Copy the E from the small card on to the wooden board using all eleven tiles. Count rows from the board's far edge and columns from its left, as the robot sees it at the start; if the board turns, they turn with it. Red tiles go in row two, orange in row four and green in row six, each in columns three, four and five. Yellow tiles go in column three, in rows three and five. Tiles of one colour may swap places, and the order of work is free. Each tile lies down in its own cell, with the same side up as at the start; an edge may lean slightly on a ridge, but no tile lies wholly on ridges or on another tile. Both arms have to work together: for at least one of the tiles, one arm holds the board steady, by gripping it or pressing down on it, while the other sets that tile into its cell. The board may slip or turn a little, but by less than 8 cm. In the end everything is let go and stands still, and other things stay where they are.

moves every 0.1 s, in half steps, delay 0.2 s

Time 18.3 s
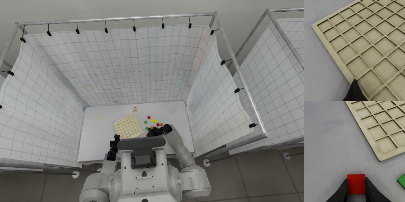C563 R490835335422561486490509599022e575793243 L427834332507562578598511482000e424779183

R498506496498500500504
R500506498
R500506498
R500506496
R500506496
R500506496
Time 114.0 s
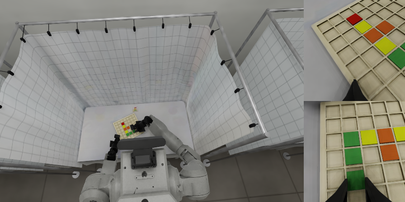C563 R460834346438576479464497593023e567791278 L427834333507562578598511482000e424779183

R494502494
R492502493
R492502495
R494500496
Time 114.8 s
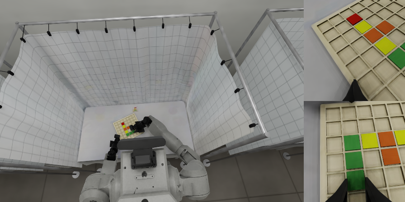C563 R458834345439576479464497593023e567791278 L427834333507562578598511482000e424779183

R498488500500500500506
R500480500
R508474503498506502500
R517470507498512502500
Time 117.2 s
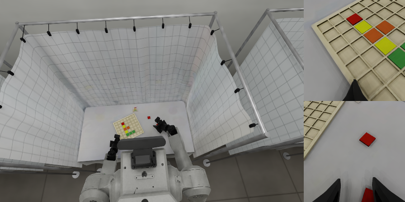C563 R507829360439564546565507576042e565794230 L427834333507562578598511482000e424779183

R516508505502514504500
R516508505502514504500
R514510501500512502500
R514506503500512502500
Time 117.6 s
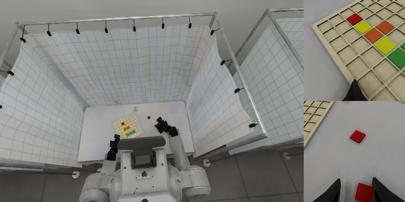C563 R509829361442562552571508570042e559794226 L427834333507562578598511482000e424779183

R514508503500510502500
R514510503500510502500
R510508503500506502500
R506504502
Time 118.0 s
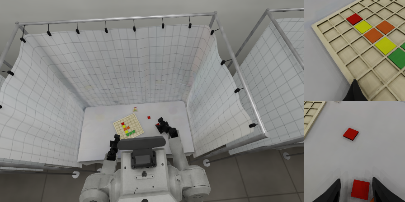C563 R512831362445562556576509564042e555794224 L427834333507562578598511482000e424779183

R506500502
R506500502
R506500502
R504500502
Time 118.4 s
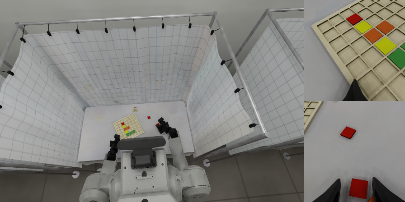C563 R512831362446561557577510563042e554794223 L427834333507562578598511482000e424779183

hold
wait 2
R500508500502500500495
R500514498500502500495
R500516498
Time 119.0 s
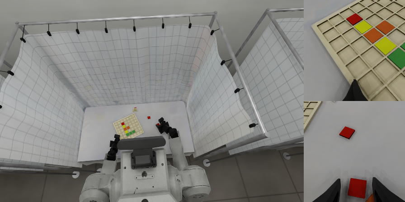C563 R512832362445561557577510563042e554794223 L427834333507562578598511482000e424779183

R498516498
R496518498
R498512500
R498506502
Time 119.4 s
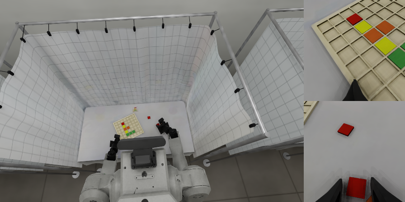C563 R513834362446561558578510562038e553794223 L427834333507562578598511482000e424779183

R496506502
R496506502500500500478
R498506500500500500478
R498506498498500500489
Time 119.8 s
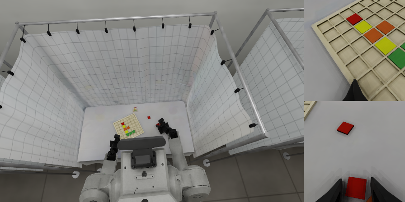C563 R512835362446561558578510562032e553794223 L427834333507562578598511482000e424779183

R498504498498500500494
R500504498498500500494
R500504498498500498494
R500504498498500498504
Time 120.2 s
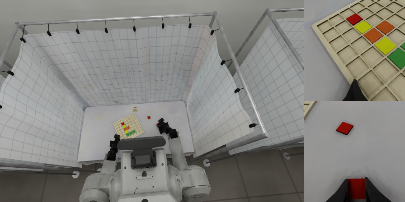C563 R512836363446561558578510562022e553794223 L427834333507562578598511482000e424779183

hold
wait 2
R500486500 L500502500
R500470500
R490452503502494500500
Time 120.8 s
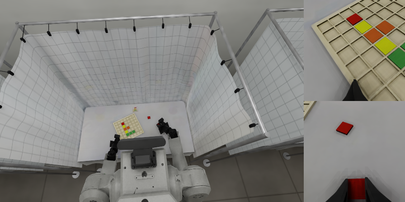C563 R513836363446561558578510562022e553794223 L427834333507562578598511482000e424779183

R478440504504488502500
R455454507504474500500
R445466514506466498500
R436476519506464498500
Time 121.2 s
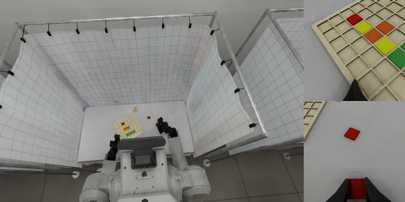C563 R509830362443562554575511566022e555794225 L427834333507562578598511482000e424779183

R436484521506464498500
R432488519504462496500
R432488519504462496500
R434486523506464496500
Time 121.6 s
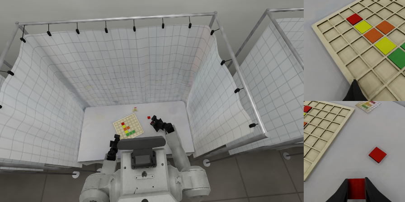C563 R496827363432563539556509582022e562795237 L427834333507562578598511482000e424779183

R434488521506464496500
R430488519504464496500
R432486521504464496500
R432484523506464496500
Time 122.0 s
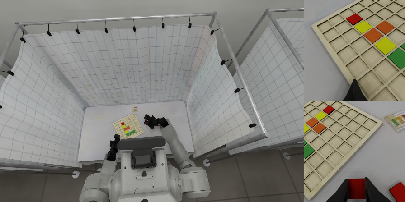C563 R481827364427565521533507594022e565795254 L427834333507562578598511482000e424779183

R430484523506462496500
R428486520506462494500
R428486522506464494500
R426482522506464494500
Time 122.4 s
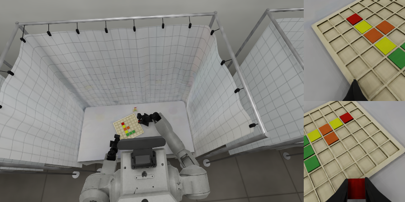C563 R468828366427568502507505600022e562793271 L427834333507562578598511482000e424779183

R420482518506462496500
R423484516506462496500
R428486518506464494500
R453486514504478496500
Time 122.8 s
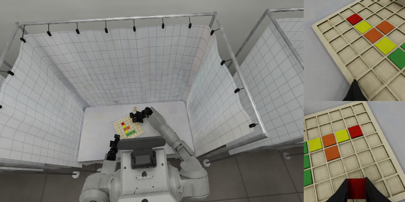C563 R454828368432572486482503598022e555789288 L427834333507562578598511482000e424779183

R461488511506480498500
R462500503506474498500
R476506502504480496500
R481500509502490500500
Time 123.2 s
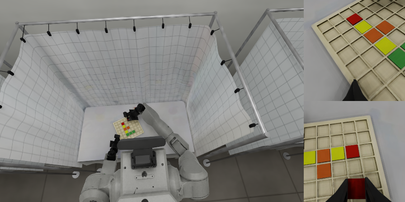C563 R444827369438575476465501594022e547785298 L427834333507562578598511482000e424779183

R482502503502490502500
R480508496502492500500
R481508488
R483504487
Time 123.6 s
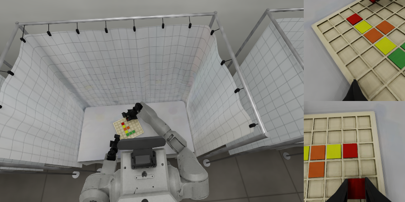C563 R442831371442577473458500591022e543783302 L427834333507562578598511482000e424779183

R485504489
R487504489
R489502489
R489502489
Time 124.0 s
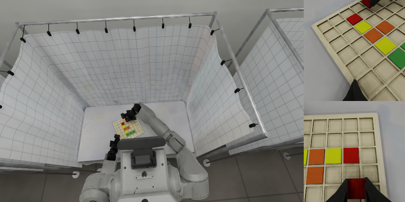C563 R440832369443577472457501590022e542783302 L427834333507562578598511482000e424779183

R487504489
R489502491
R491500491
R492498493
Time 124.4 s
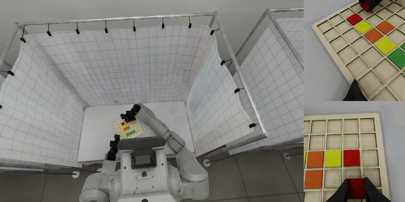C563 R439833368443577472457501590022e541783302 L427834333507562578598511482000e424779183

R494496496
R494496496
R494496496
R496498496
R498498498
hold
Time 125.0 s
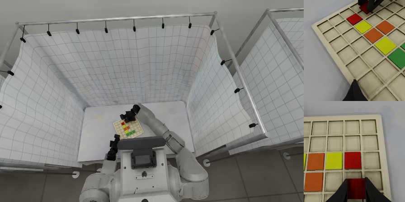C563 R438834368443577472457500590022e541783302 L427834333507562578598511482000e424779183

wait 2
R502502500
R502506498
R504508496
R505508492
R505506490
R503504490
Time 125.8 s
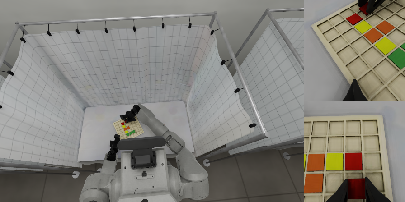C563 R438834367443577472456500590022e541783301 L427834333507562578598511482000e424779183

R497502490
R491502491
R491502493
R491502493
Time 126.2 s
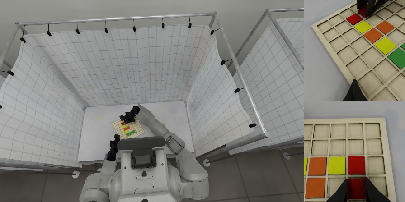C563 R437834366442577472456499590022e541784300 L427834333507562578598511482000e424779183

R494502494
R494502494
R498502496
R498502496
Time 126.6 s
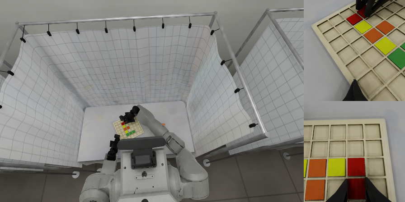C563 R437834365442577473456499590022e540784300 L427834333507562578598511482000e424779183

R498502496
R498502496
R498502496
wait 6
R500500498500498500514
R500498498500498500510
R502490498498498500506
R504478504
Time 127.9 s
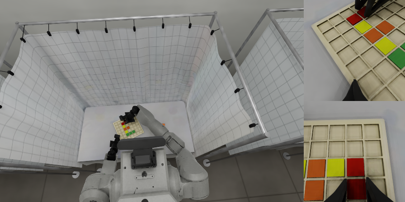C563 R436834365442577473456499590028e540784300 L427834333507562578598511482000e424779183

R519466514500506502500
R534458521500512504500
R558466527498518506517
R586488533496522504517
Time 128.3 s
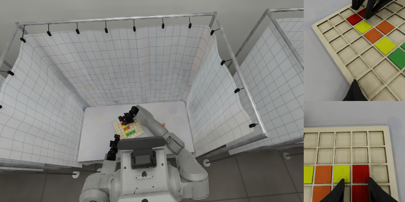C563 R435831363442576471456501590032e541784299 L427834333507562578598511482000e424779183

R592502531494522504509
R586502527494520504500
R582500527496518504500
R580494530498520506500
